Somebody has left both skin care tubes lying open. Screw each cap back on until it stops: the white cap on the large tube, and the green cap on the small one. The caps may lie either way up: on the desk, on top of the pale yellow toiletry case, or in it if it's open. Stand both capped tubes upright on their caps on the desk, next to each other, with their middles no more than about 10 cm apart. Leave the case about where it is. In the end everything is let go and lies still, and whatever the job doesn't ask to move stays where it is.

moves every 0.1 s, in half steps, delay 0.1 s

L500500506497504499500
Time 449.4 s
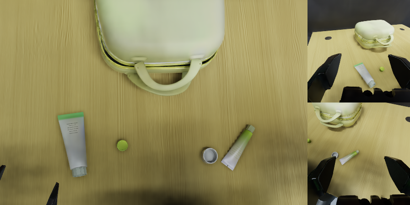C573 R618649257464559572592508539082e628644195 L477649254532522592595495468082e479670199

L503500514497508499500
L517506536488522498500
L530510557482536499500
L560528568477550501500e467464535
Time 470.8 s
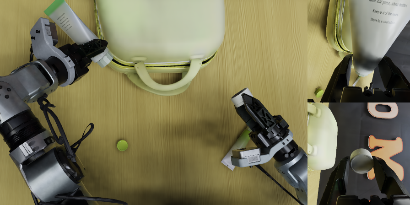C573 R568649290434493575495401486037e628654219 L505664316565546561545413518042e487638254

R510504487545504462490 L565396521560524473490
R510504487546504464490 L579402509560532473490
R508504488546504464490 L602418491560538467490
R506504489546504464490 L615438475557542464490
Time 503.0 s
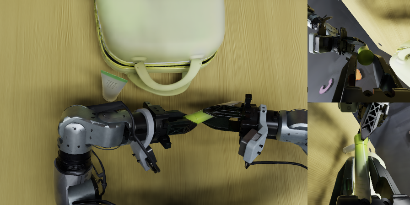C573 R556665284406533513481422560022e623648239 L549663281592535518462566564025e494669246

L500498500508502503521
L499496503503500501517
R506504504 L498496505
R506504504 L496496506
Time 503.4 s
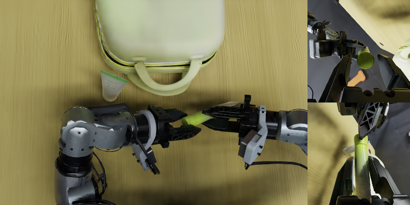C573 R555665283406532512481422559022e623648239 L550664280591537517462563568045e494669246

R504504505 L496496506
R504502505 L498496505
R507506506 L495496504
R507508506 L494496500
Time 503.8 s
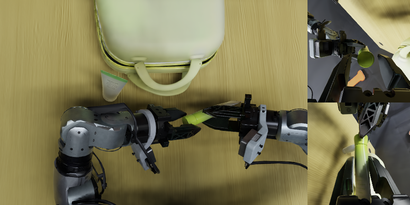C573 R556665284406532513482422559022e623648239 L549663281591537518461563567045e493668246

R502518499517490482490 L488494498
R496528491530480468490 L485492495e467484488
R493534488548472454490 L478490494e459480484
R491538489557468449490 L475490491
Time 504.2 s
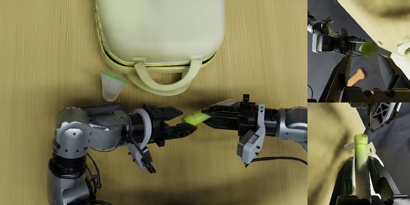C573 R556668284411544512465418545022e622647241 L546662280591537519460562567045e490667245

R486538493563464447490 L471486492
R484534498565464448490 L465480493498500496500
R477536507568464449490 L465458495494498490500e456460483
R473538513568464449490 L470438499491494484500e451446481
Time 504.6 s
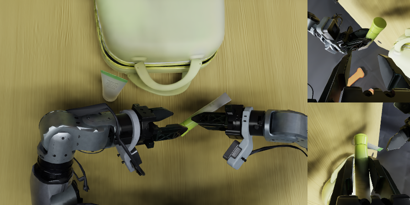C573 R553674283425565514435424502022e618647246 L540659280591536520460563567045e483662243

R459546521567466447490 L479428506486490476500
R450558527566468445490e440526544 L490424506481490469500
R433570532565470443490e418534548 L489460511479486465500
R426576536567472441490 L490492513479482463500
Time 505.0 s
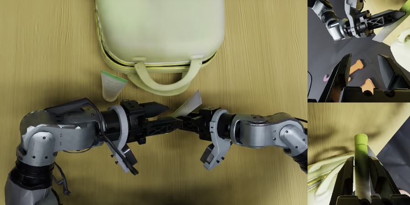C573 R541682285442577527421454460022e608650253 L536648281594526523465574557045e478657239

R431576537565478443490 L492520512484484470500e498538468
R440576537563482448490 L493520509493486477500e499532472
R463562530546490464490 L493522509497490488500
R482546525532496478490 L494518507499492492500
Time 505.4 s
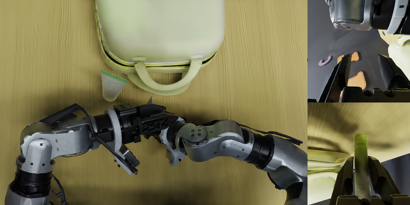C573 R527695288458579545421493439022e593654258 L535653283595514529473584547045e477661235

R497526519517500489490 L496510506500494496500
R497514510511498495490 L497508503
R498506505506498498490 L496502502
R497500503 L496500502
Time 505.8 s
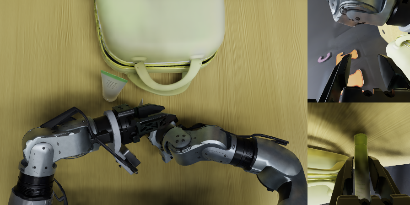C573 R527699290462577550421500439022e589656257 L535655283594512531474585546045e478664233

R497498503
R496496502
R496496502 L496500502
R496496502
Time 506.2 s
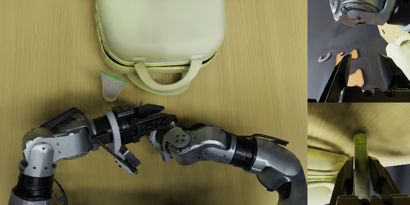C573 R527699290462577550421500439022e589656257 L535655283594512531474585546045e478664233

R497496503
R496498502
hold
hold
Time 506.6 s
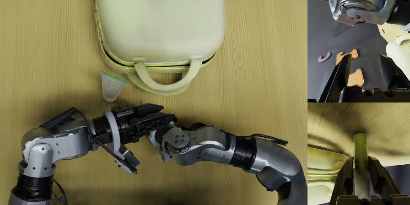C573 R527699290462577551421502439022e589656257 L535655283594512532474585546045e478664233

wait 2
R500504500
R500508500
R500508500
R502512499
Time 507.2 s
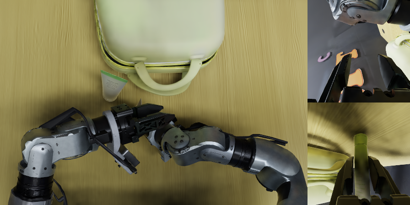C573 R527700290462576552421502439022e589656257 L535655283594512532474585546045e478664233

R502516499
R502514499
R502512499
R501514497
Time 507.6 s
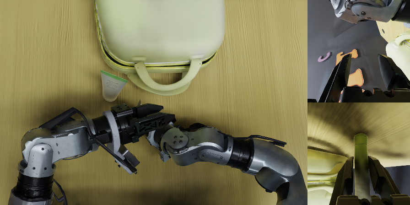C573 R527701291462576552421502439022e588657257 L535655283594512532474585546045e478664233

R501512497
R501514497
R503520497
R500500500500500500490
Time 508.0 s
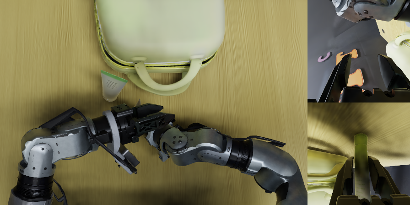C573 R526702291461575553421501439022e588657257 L535655283594512532474585546045e478664233

R500500500
hold
hold
hold
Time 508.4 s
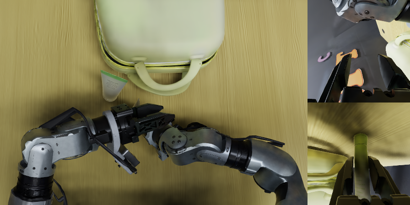C573 R526702291461575553421502439022e588658257 L535655283594512532474585546045e478664233

hold
R501502497498500501530
R501502497501500502530
R500500500501500502524
R500498500501500502505
hold
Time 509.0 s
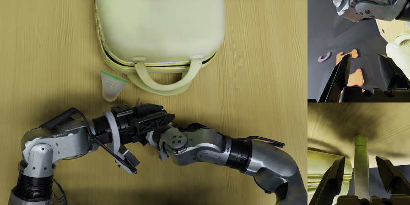C573 R526702291461575553421501439051e588658257 L535655283594512532474585546045e478664233

hold
hold
R503494497
R506486493
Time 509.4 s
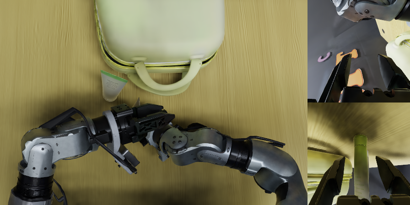C573 R526701291460575553421501438051e589657257 L535655283594512532474585546045e478664233

R517460474
R528438458
R545454447486492502500
R555484443474486500500
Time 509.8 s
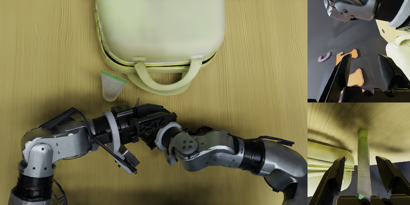C573 R532693287460576552421501438051e595655257 L535655283594512532474585546045e478664233

R549520456460484503500
R531542466451480507500
R520534479458486508500
R515516490467492505500
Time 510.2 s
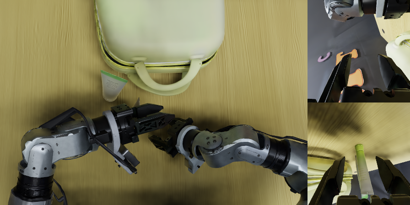C573 R539698281454584528428484433051e602652256 L535655283594512532474585546045e478664233

R504502494482496503500
R501500497490500502500
hold
hold
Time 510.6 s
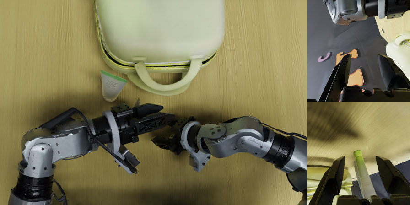C573 R540698280453586522429478433051e603651256 L535655283594512532474585546045e478664233

hold
hold
hold
hold
hold
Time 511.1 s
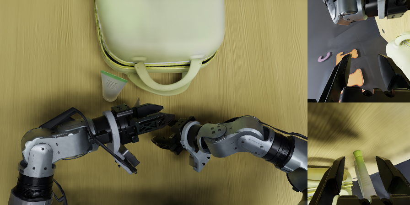C573 R540698280453586521429478433051e603651256 L535655283594512532474585546045e478664233

hold
hold
hold
hold
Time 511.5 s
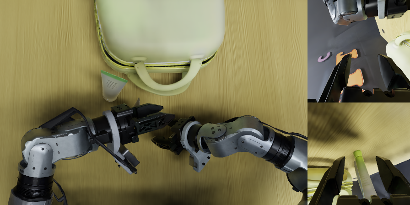C573 R540698280453586521429477433051e603651256 L535655283594512532474585546045e478664233

hold
hold
hold
hold
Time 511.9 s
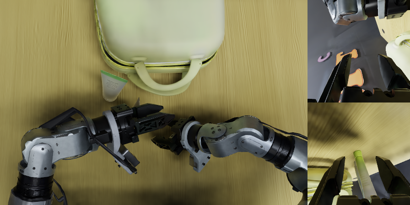C573 R540698280453586521429477433051e603651256 L535655283594512532474585546045e478664233

done
